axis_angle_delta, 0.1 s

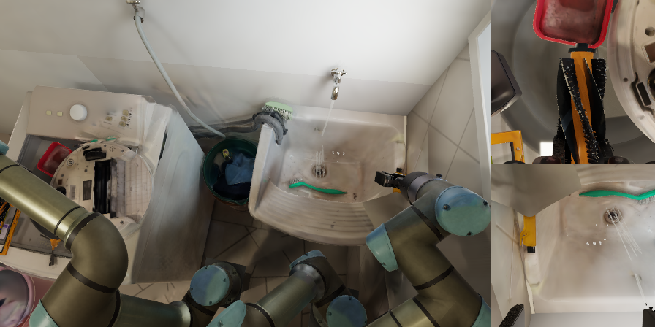R 378 -272 613, 49 1 -87, 0 100 1, 88. L 133 881 568, 13 5 -99, -10 -99 -6, 26. Camera 72 6 1391, 33 16 -93, 20 -97 -10

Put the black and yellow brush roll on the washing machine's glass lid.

left position: -7.2 2.6 -0.6; rotation: -0.01 -0.08 1.00 6.5; gripper: 0.0
